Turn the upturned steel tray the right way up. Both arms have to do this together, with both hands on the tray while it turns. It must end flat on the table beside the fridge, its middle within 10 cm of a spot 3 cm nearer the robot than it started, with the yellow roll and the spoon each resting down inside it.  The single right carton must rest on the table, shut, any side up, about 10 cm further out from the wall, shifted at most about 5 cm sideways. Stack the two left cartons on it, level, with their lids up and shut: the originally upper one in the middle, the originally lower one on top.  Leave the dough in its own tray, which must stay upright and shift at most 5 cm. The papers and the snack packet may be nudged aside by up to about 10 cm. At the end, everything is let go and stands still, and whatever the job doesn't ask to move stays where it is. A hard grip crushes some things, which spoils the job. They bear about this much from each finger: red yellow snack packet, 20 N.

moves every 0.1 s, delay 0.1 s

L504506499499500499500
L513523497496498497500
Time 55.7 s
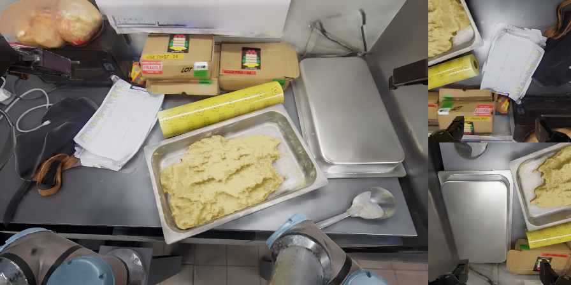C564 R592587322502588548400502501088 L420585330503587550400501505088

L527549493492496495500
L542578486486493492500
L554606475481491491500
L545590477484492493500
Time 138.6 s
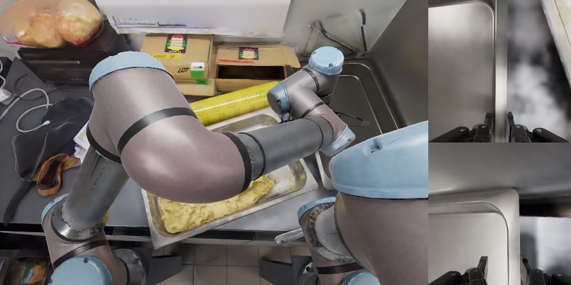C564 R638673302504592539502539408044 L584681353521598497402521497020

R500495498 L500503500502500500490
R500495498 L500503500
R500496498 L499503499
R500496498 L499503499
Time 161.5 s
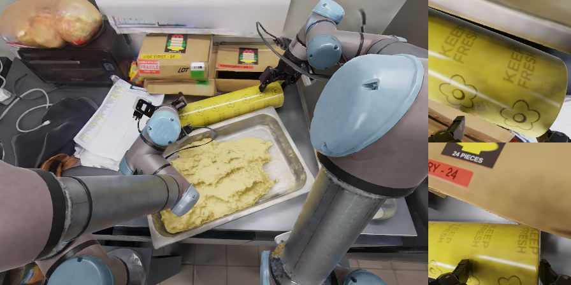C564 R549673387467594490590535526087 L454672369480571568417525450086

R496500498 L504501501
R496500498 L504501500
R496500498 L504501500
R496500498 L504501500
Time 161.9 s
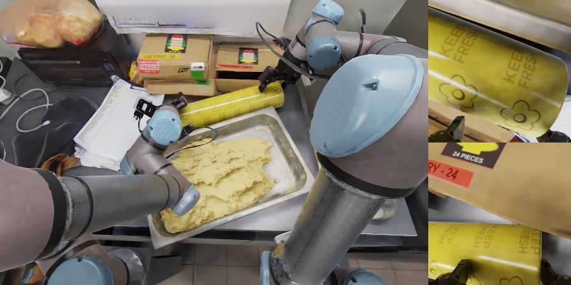C564 R549673387467594491590534526088 L454672369480571568417524450087

R496499498 L504501500
R496499498 L504501500
R496499498 L504501500
R496499498 L504501500
R496499498 L504501500
R496499498 L504501500
R496499498 L504501500
R496499498 L504501500
R496499498 L504501500
R496499498 L504501500
R495497498 L504498500
R495494497 L505495500
R495488496 L505490499
R494483496 L505484498
R494482496 L505482499
R494479496 L504479498
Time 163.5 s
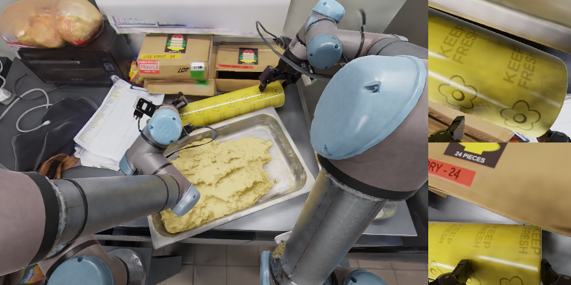C564 R549672386467594491590534526088 L454670369480571567417524450087

R494478496 L504478498
R494480496 L504480498
R494478496 L504479498
R494477495 L504477498
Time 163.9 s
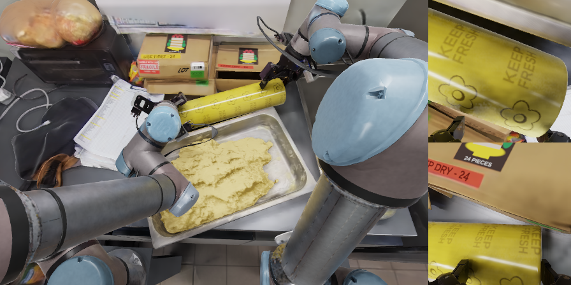C564 R549667385467594491590534526088 L454666368480571567417524450087

R495479496 L504480498
R495478495 L505478499501501500500
R496477494500501500500 L506478499
R497480494 L506480499
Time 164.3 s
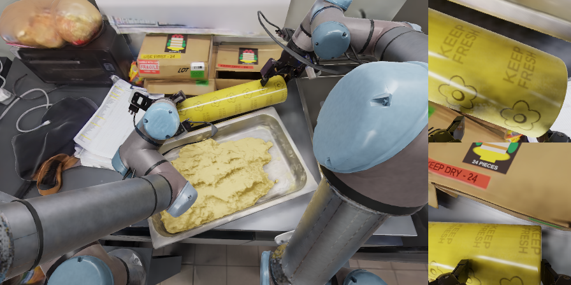C564 R549663385467594491590534526088 L454661367479571567417523450087

R499480491 L508480500501503499500
R501481489500503501500 L510481500501503499500
R501484489 L510483500501504499500
R503485487500503501500 L512485501500504499500
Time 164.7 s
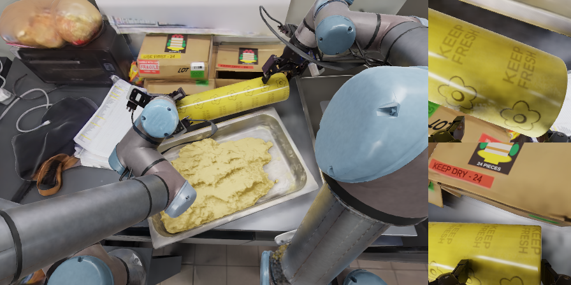C564 R549658383468594491591533525088 L455657367480571568416523451087

R505486485500504501500 L513486501500505499500
R504488487500504501500 L512488502500505499500
R505489485500504501500 L513489502500505499500
R506489484500505501500 L514489502501506499500
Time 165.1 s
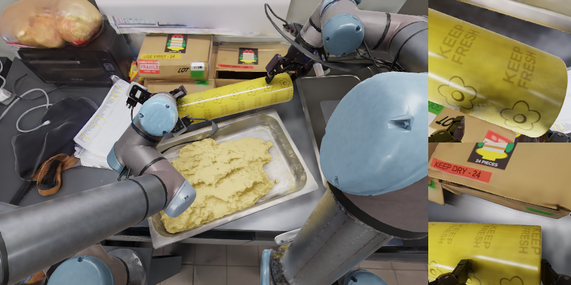C564 R552655380468594492592533522088 L456654367482571569414523454087

R505491485500504501500 L513491502501505499500
R506491484500505501500 L514490502501506499500
R506491484500505501500 L515490503501506499500
R505492486500505501500 L514491503500505499500
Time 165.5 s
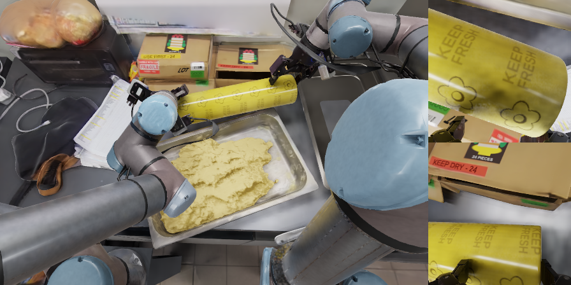C564 R554653377467594493592533519088 L458653367485571569413523457087

R506491485500505501500 L515491503500506499500
R507491484500505501500 L516490503500506499500
R505492486500505501500 L515491502500505499500
R506492484500505501500 L516491502500506498500
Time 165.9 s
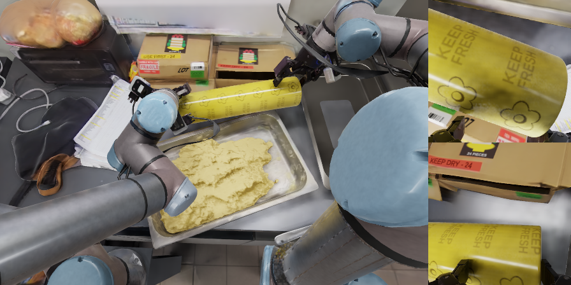C564 R557652373467594494593533514088 L461651368488571570411523461087

R507492484500505501500 L517491503501506498500
R505493485500505501500 L516492503501506498500
R506492484500505501500 L517492503501506499500
R507492483501505501500 L518492503500506499500
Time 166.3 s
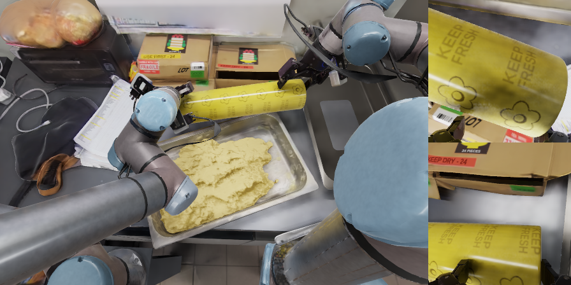C564 R559650370467594496594533510088 L463649368491571570409523465087

R506493485501505501500 L516493503500506499500
R506493484501505501500 L518493503500506499500
R507494484500506501500 L519494503500506499500
R506494486500505501500 L517494503500506499500
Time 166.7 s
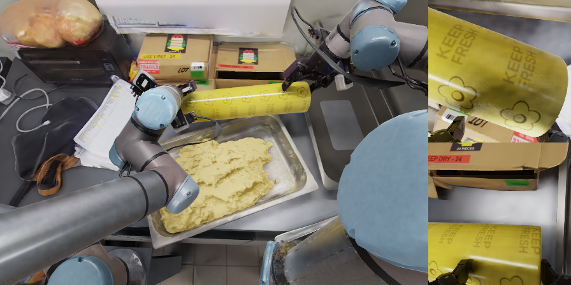C564 R562649366467594497594533506088 L466648369494571571408523469087

R507495485500505501500 L518495503500506499500
R507495484500506501500 L519494503500507499500
R506495485500505501500 L518495502500506499500
R506495484500505501500 L519495503500506499500
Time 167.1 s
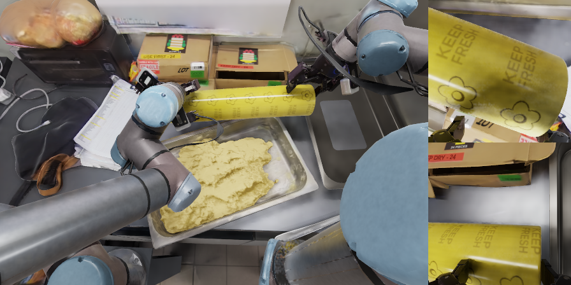C564 R565648363467594499594533502088 L469647369497571571407523473087

R507495483501506501500 L520495503500507499500
R506495485501505501500 L519496503500506499500
R507495484501506501500 L520496503500507499500
R507495484501506501500 L521496503500507499500
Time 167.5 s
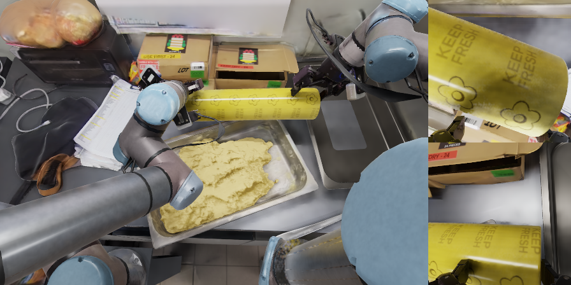C564 R568647359467594500594533497088 L472646370500571571405523477087

R506496485500505501500 L519496502500506499500
R506496484500505501500 L521496502501507499500
R507496483500506501500 L522496502501507499500
R506496485500505501500 L520496502500506499500
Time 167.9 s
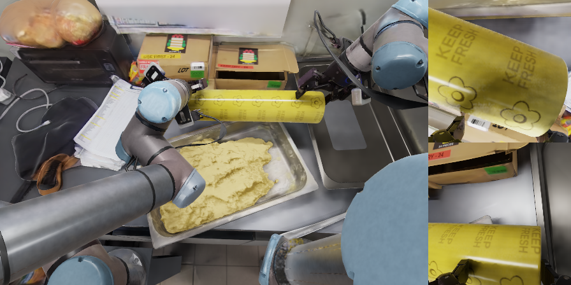C564 R570646355467594502594533493088 L475645371504571571404523482087

R506496484500506501500 L522496503500507499500
R507496483500506501500 L523496503500507499500
R506497485501505501500 L521496502500506499500
R506497484501506501500 L522496502500507499500
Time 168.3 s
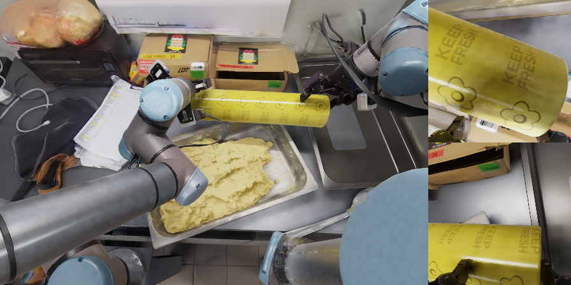C564 R573646351467594504594533488088 L479645372507571570404523486087

R507497483501506501500 L524496502500507499500
R506497485501505501500 L522497502500507499500
R506497484500506501500 L523497502500507499500
R507497484500506501500 L524497502500507499500
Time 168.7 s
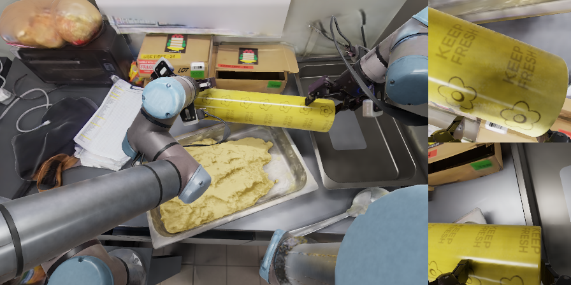C564 R576645347467594505593533484088 L483644372510571570403523491087

R505497486500506501500 L522497502500507499500
R506497484500506501500 L524497502500507499500
R507497483501506501500 L525497502500508498500
R506498485501505501500 L523497501500507498500
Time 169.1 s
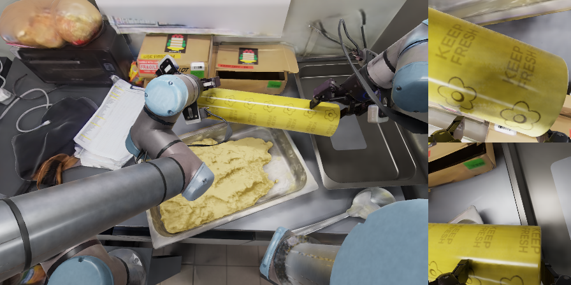C564 R578645344468594507592533479088 L487644373514571569403523496087

R506498484501506501500 L525497501500507499500
R507498483501506502500 L526497501500507499500
R505498485500506501500 L524497501500507499500
R506497484500506501500 L525497501500507499500
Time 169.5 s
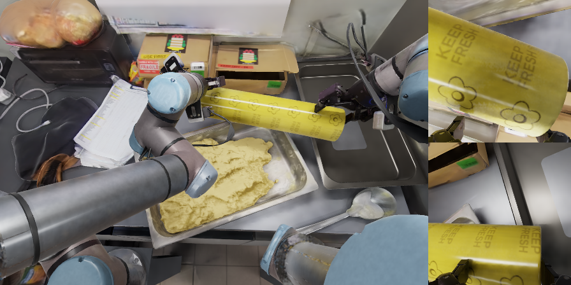C564 R581645340468594509591533475088 L491643374517571569403523501087

R506497483500507501500 L526497501500508499500
R505497485500506501500 L524497501500507499500
R506498484501506501500 L526497501500508499500
R507498483501507501500 L528497501500508499500
